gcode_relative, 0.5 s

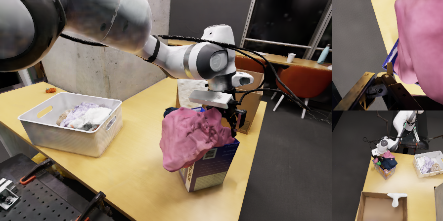R 725 -369 249, 1 -29 -96, 28 92 -27, 55. Camera 186 -432 626, 74 43 -52, 53 -85 5

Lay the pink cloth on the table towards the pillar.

G91 G1 X0.4 Y0.2 Z-0.2 A0.0 B0.0 C0.0 S55.6
